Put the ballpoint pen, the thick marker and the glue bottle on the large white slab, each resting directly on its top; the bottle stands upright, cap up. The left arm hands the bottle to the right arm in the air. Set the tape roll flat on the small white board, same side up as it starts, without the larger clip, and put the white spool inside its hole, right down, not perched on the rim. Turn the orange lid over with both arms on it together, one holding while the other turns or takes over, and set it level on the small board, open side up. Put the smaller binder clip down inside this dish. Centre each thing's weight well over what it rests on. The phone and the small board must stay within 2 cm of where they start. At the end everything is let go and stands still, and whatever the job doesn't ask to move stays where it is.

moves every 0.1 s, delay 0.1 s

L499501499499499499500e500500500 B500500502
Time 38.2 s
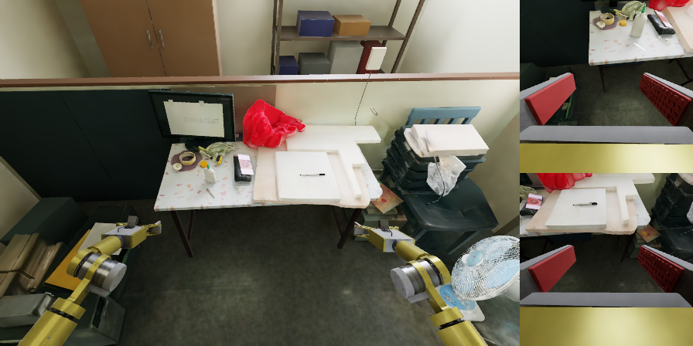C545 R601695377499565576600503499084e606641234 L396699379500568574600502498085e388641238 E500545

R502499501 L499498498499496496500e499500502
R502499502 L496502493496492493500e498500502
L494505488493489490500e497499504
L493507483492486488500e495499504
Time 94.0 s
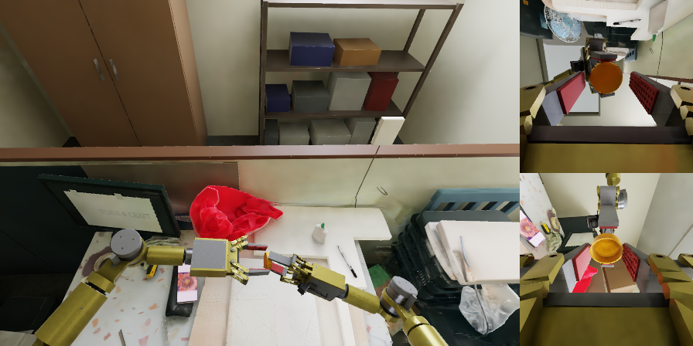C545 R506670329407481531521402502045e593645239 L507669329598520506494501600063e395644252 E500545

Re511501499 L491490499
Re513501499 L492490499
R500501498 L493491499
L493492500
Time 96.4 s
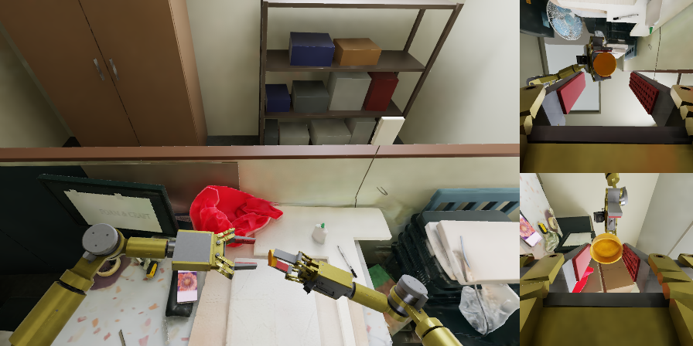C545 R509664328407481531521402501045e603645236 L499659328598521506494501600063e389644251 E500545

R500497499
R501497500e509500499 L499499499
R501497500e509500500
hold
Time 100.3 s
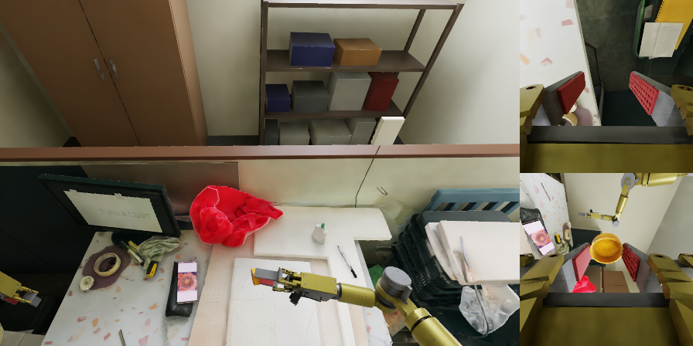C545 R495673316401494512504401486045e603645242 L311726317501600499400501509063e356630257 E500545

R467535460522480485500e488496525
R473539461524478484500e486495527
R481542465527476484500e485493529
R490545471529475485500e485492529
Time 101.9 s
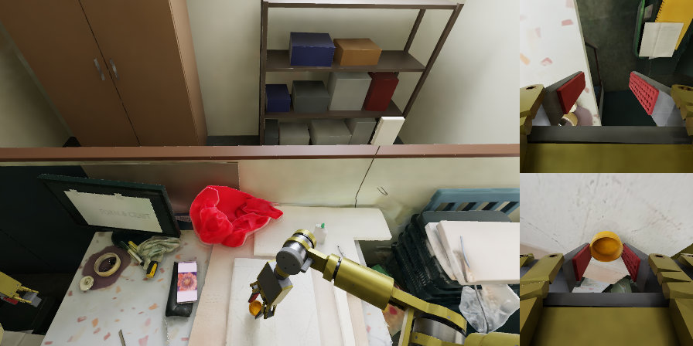C545 R498727313466592482544499410045e583631279 L311726317501600499400501509063e356630257 E500545

hold
hold
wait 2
R500505501
R500510501
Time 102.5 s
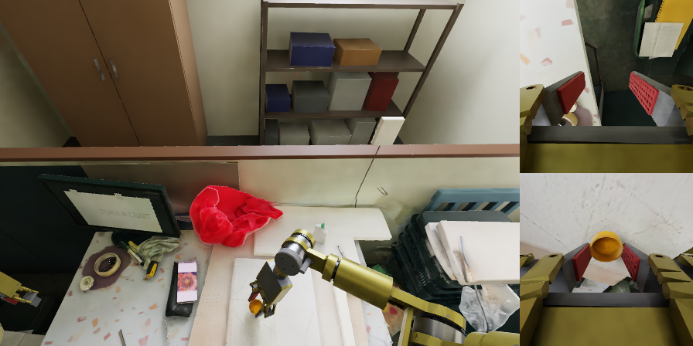C545 R498727313467593483545500411045e583631279 L311726317501600499400501509063e356630257 E500545

R500511500
R500511500
R500508500
R500506500
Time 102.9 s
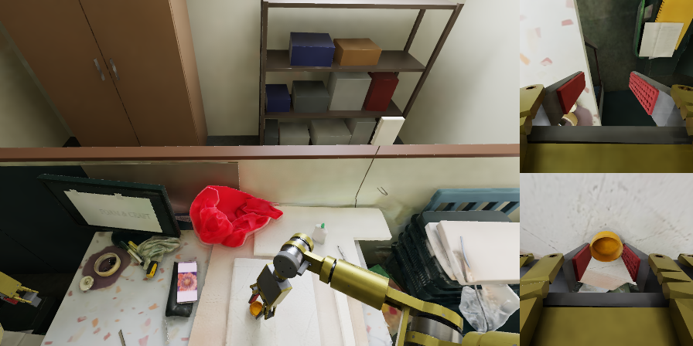C545 R498732313467593483545500411045e581631279 L311726317501600499400501509063e356630257 E500545

R500503500499500500514
R500500500499500500514
R499500500500500500511
hold
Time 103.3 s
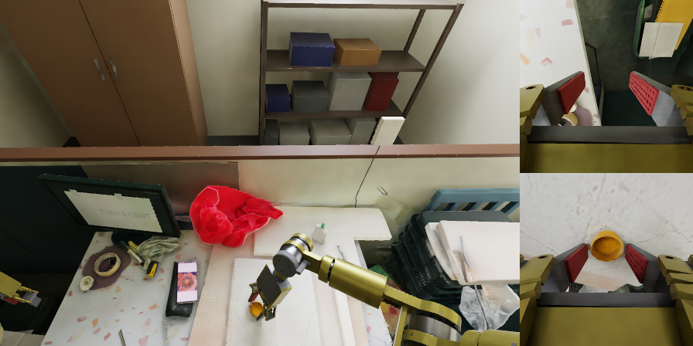C545 R498733313467593483545499411055e581630279 L311726317501600499400501509063e356630257 E500545

hold
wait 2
R506483497
R513465494
R522462490
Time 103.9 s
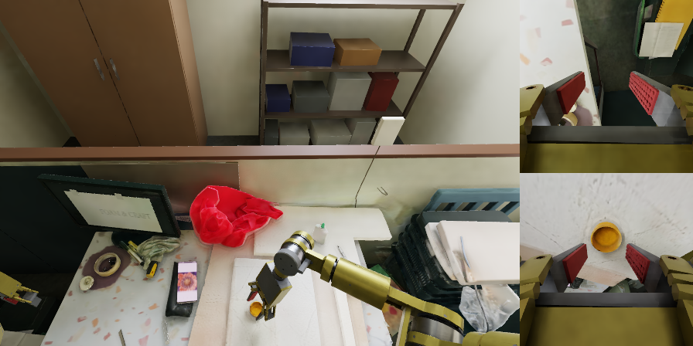C545 R498726313466592482545499411056e584631278 L311726317501600499400501509063e356630257 E500545

R530464487
R533465486e531514481
R533465485e526512480
R517481491
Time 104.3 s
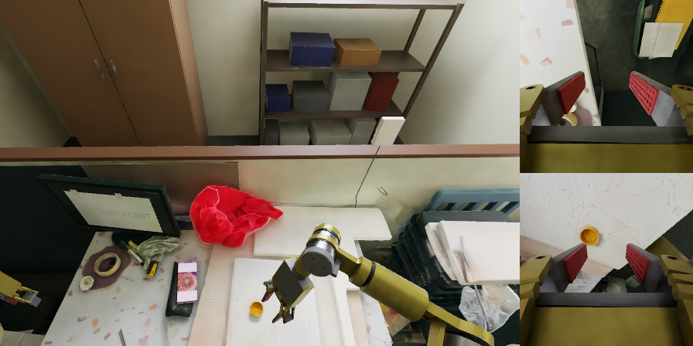C545 R511710306467593482546500411056e596636273 L311726317501600499400501509063e356630257 E500545

R504497499
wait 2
B501499495
B502498489
B503497484
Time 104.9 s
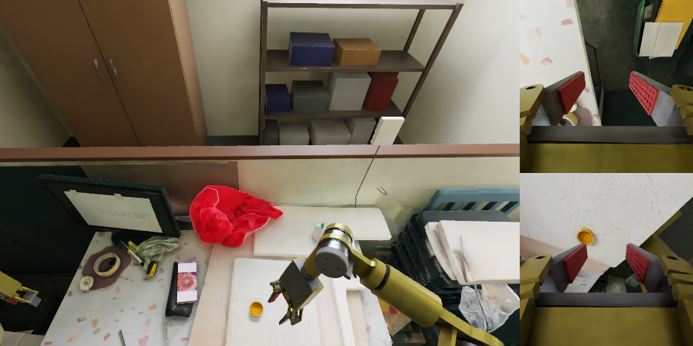C545 R514707305466593483546500411056e599637271 L311726317501600499400501509063e356630258 E500545

B504496482
B504496480
B505496480
B505496479
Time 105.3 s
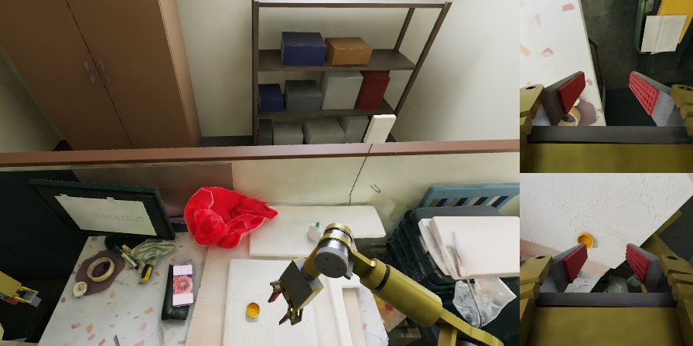C545 R514707305466593483545500411056e599637271 L311726318501600499400501509063e356630258 E500545

B505495479
B504495479
B504495479
B504496479
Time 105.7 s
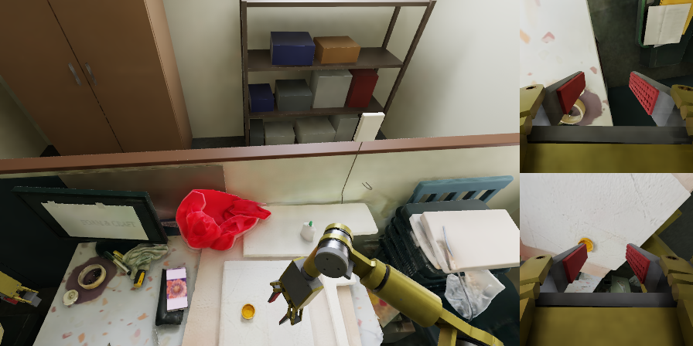C545 R519707308467593482546500411056e604637275 L316726319501600499400501508063e361630259 E500545

B505496480
B505496479
B505495479
B505495479
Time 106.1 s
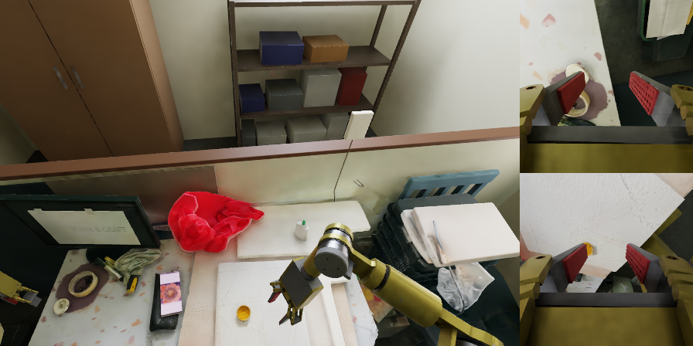C545 R519707308467593482546500411056e604637275 L316726319501600499400501508063e361630259 E500545

B504495479
B504495479
B504496479
B505496479
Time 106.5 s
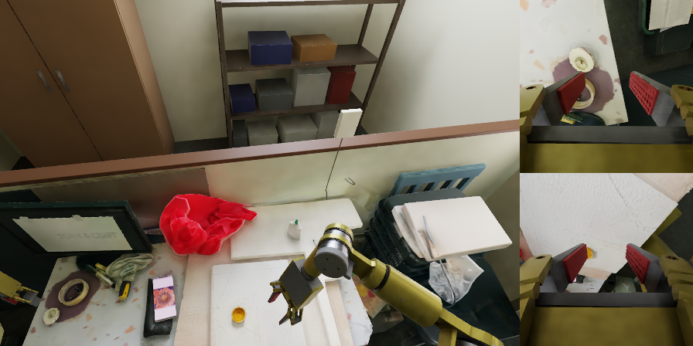C545 R515704307466593483545500411056e600634273 L312723320501600499400501509063e357627260 E500545

B505496480
B505495479
B505495479
B505495479
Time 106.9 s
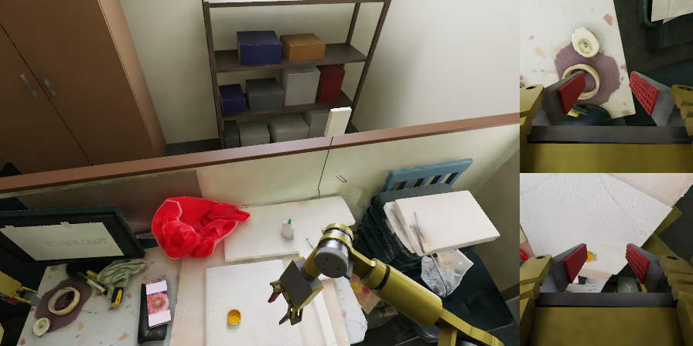C546 R515706304466593483545500411056e600636269 L312724316501600499400501509063e357628256 E500545

B504497485
B503498490
B502499495
hold
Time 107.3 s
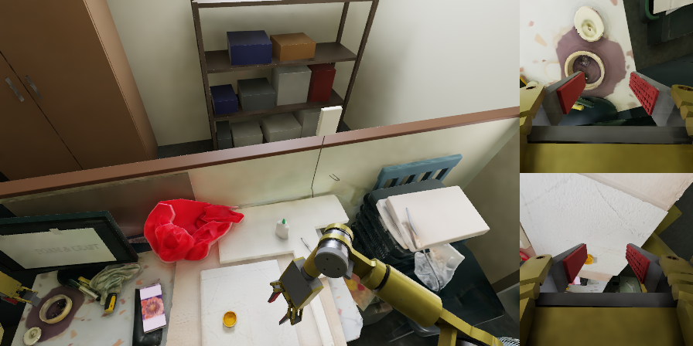C546 R515706304467593483546500411056e600636270 L311724315501600499400501508063e357628256 E500545

hold
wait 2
L501505500500500500495
L502511501500500500495
L503513501500501500492
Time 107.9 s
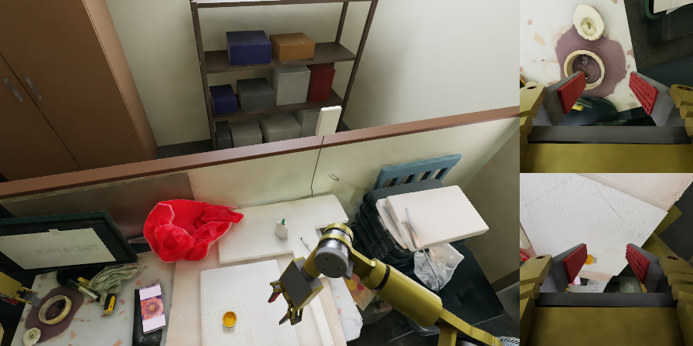C546 R515706304467593483546500411056e600636270 L311726315500600499400500508060e357628256 E500545

L503512501500501500492
L502512501500500500492e510503507
L502512501500500500492e511503508
L504512502500500500492
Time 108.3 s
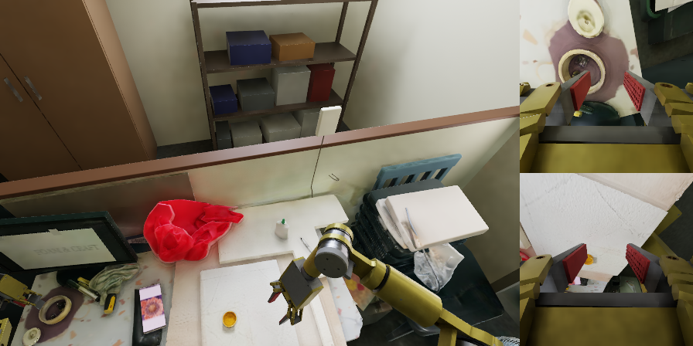C546 R515706304467593483546500411056e600636270 L312731315500600499400500509047e359629258 E500545

L503512501500500500492
L503513501500500500492
L502513500500500500492
L501512500500500500492
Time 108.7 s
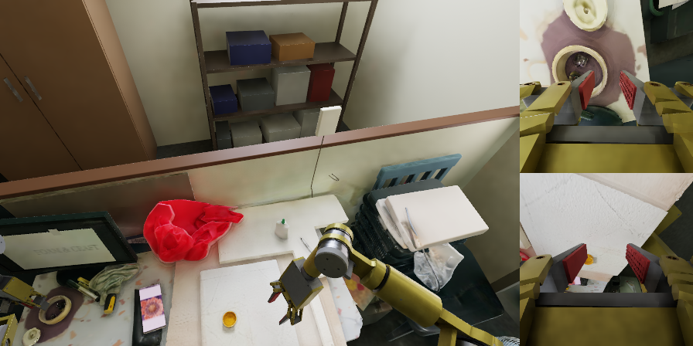C546 R515706304467593483546500411056e600636270 L313737316500600499400500508035e360629260 E500545

L500512500500500500492
L500509500500500500493
L501506500500500500495e504500506
L501503500500500500492e505500505
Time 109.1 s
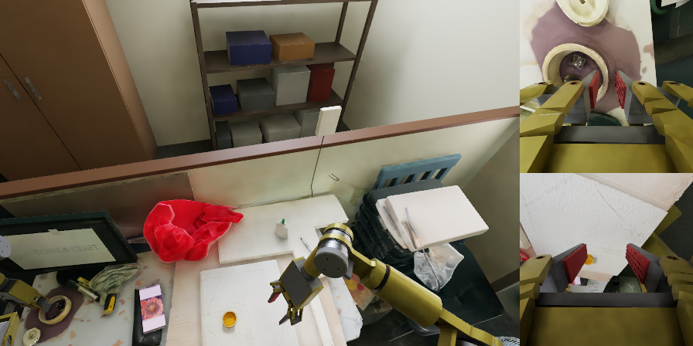C546 R515706304467593483546500411056e600636270 L313741315500600499400500508022e360629261 E500545

L501500501500500500492
L500500500500500500492
L500500500500500500495
L500500500500500500495
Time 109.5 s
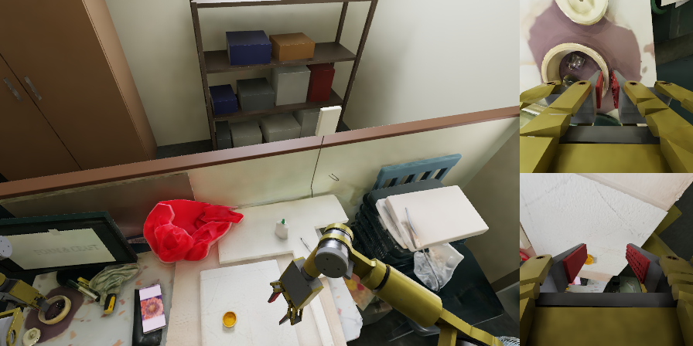C546 R515706304467593483546500411056e600636270 L313742316500600499400500508011e361629262 E500545

L500500500500500500495
L500500500500500500495
L500500500500500500495
L500500500500500500495
